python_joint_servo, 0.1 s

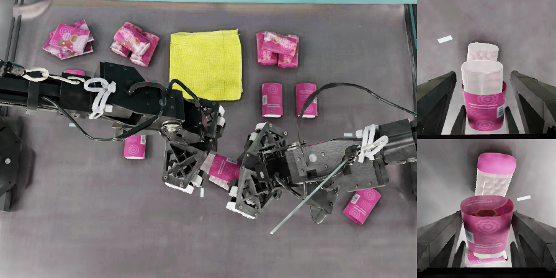R joints 7 11 25 -16 36 -142, -19 -44 73, 13 34 -93, -94 34 0, 41. L joints 3 16 10 -8 51 -153, 0 13 72, -9 -22 -97, 94 -34 -1, 46. Camera -169 6 806, 28 1 -96, 2 -100 0
right.servo_j([0.117, 0.195, 0.428, -0.283, 0.630, -2.470])
right.gripper.move(0.041)
left.servo_j([0.051, 0.287, 0.171, -0.133, 0.893, -2.673])
left.gripper.move(0.046)

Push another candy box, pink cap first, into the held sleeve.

right.gripper.move(0.030)
left.servo_j([0.068, 0.255, 0.222, -0.141, 0.869, -2.649])
left.gripper.move(0.048)
